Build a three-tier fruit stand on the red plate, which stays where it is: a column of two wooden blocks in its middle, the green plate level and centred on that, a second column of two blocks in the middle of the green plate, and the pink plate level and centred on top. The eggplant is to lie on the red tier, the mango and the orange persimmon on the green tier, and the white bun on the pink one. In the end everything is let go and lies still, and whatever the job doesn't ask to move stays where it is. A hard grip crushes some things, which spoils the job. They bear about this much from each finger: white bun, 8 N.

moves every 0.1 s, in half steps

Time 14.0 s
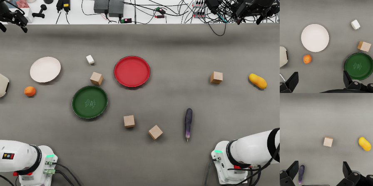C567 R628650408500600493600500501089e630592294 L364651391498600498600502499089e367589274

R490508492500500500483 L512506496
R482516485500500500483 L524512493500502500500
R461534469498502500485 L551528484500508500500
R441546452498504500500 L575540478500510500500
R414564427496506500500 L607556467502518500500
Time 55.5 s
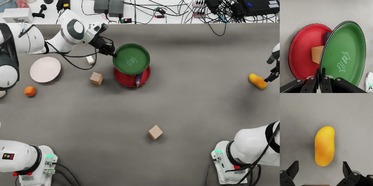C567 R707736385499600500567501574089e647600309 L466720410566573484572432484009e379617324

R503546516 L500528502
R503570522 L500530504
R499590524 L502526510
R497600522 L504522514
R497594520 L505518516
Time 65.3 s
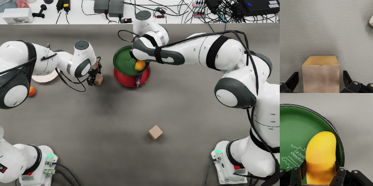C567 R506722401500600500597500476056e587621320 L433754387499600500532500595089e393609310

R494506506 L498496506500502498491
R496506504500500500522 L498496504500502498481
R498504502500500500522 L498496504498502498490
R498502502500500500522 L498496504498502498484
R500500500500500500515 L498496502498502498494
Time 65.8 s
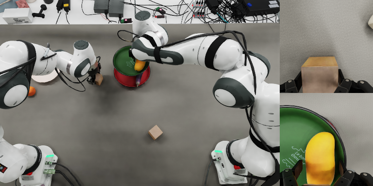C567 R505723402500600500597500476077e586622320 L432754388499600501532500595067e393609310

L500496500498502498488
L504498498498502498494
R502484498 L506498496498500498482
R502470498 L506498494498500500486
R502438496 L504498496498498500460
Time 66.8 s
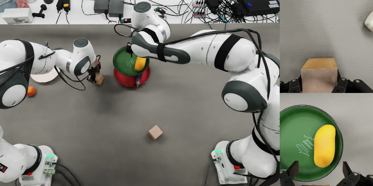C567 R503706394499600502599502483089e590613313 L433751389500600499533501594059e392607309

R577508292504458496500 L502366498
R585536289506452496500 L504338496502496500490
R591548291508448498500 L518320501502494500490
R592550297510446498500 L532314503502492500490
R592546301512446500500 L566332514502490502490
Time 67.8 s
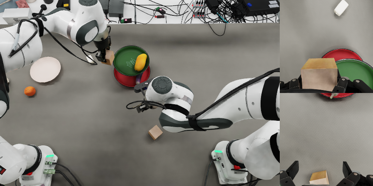C567 R517722325493599510588502547089e612591279 L460699395503600499529500596059e392602299

R587536345510462504500 L654556581500488506490
R582536361510470502500 L642568579502488508490
R576536384508478502500 L618572568502490508490
R569536404506484502500 L598572557504490508490
R560540432504492502500 L569566544506492506490
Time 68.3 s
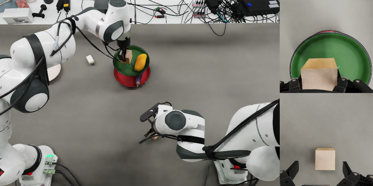C567 R524729301489599511578501563089e617589270 L482709403503600497526502596059e406618312

R553542454 L547562534506492506490
R545538479 L527550523506492506490
R538536495 L515538518506492506490
R532528503 L509524516508494506490
R530524507 L508514514508494506490
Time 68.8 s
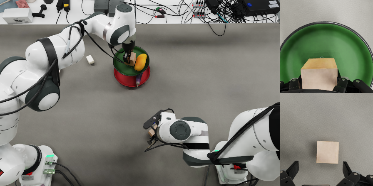C567 R527734294488598512576501565089e617589270 L488718405502600496526503597059e411626316

R528520505 L506508514508494506490
R526516505 L506508514508494506490
R526514503 L504510514508494506490
R526512505 L504510514508494506490
R524512503 L502510514508494506490
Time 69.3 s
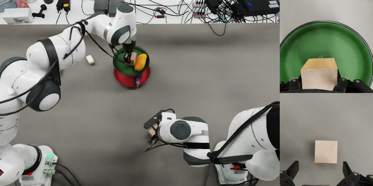C567 R529736295488599512577501564089e616589270 L489718405501600497525502597059e411627316

R518508503 L502508512506496504490
R512502502 L500506510
R504498502 L498502508
R500494502 L496500506
R500494502 L496498502
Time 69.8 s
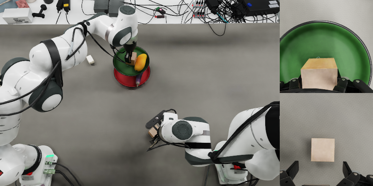C567 R530737295489599512577501563089e616589270 L489719407500600500523500597059e412628317

R500494502
R500494502
R500494502
R500494502
R500494502
R500494502
R500496502
hold
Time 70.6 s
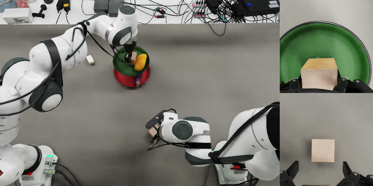C567 R530737295488599512577501563089e616589270 L489719407500600500523500597059e412628317

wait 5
L500502496
L502506496
L504510496
L504512496
L504512498
L502508500
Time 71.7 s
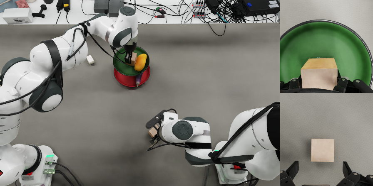C567 R530737295489599513577501563089e617589270 L489720406500600500523500597059e412628316

L502506502
L502506502
L502504502
L502504502
L502504502500500500530
L502504502500500500530
L502504502500500500530
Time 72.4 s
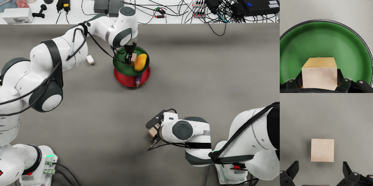C567 R530737295489599513577501563089e617589270 L489721406500600500523500597074e412628316

L502504502500500500522
L502504502500500500509
L502504502
L502490502
L502476502
L492446500
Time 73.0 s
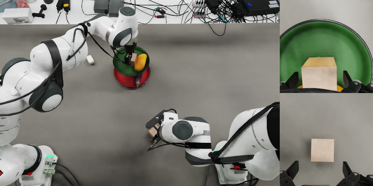C567 R530737295489599513577501563089e617589270 L490720406500600500523500597089e412627316

L480418495
L435404482498496502500
L391396469498494502500
L343416455496490502500
L312438440496488502500
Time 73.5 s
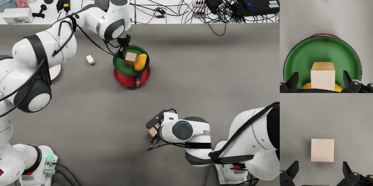C567 R530737295489599513577501563089e617589270 L478706407500600502519498598089e405617312

L300466430496486502500
L298488422496486500500
L305506418496484498500
L311514418498482496500
L314518420498480496500
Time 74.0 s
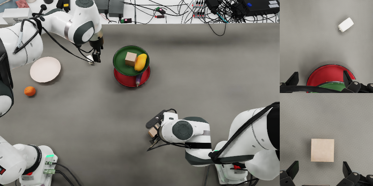C567 R530737295489599513577501563089e617589270 L443706399498600501506499600089e389600299

L318520422498480494500
L322520426498480494500
L324520428500478494500
L328522431500478494500
L330522433500478494500
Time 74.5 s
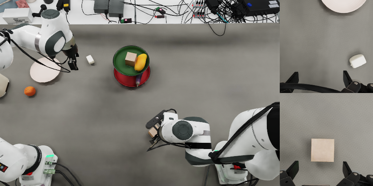C567 R530737295489599513577501563089e617589270 L410713390498600499489500599089e377593288

L330522435500478496500
L330522437502480496500
L332524439502480496500
L332524439502480496500
L334524439502482498500
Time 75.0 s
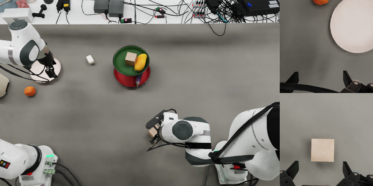C567 R530737295489599513577501563089e617589270 L377720381499600498473501596089e368590281

L334524441504482498500
L342522445504486498500
L346522447504486496500
L361522452502490496500
L373522456502492498500
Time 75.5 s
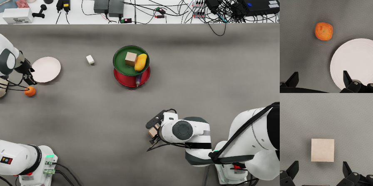C567 R530737295489599513577501563089e617589270 L346727373499600499461501592089e363590279

L395526463502494498500
L409532469
L433540478
L448548486
L472546493
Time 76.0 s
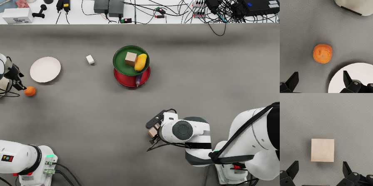C567 R530737295489599513577501563089e617589270 L331732367498600500459500591089e360591281

L486542498
L494528500
L496516502
L500506502
hold
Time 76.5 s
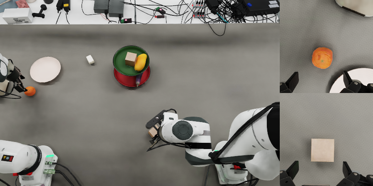C567 R530737295489599513577501563089e617589270 L330737367498600499460500591089e361592286

L500498504502498494500
L500498504502498494500
hold
L496498502
L496498502
